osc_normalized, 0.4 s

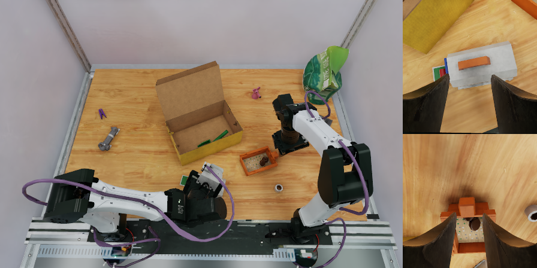R 280 -262 70, 6 -25 -97, -96 -27 1, 37. L 137 19 100, 82 -27 -51, -40 -90 -17, 54. Camera -162 10 956, 50 2 -87, 1 -100 -1

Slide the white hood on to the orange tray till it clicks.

[0.000, 0.000, 0.000, 0.000, 0.000, 0.000, 0.16, 0.034, 0.023, 0.023, 0.202, 0.258, -0.302, -0.07]
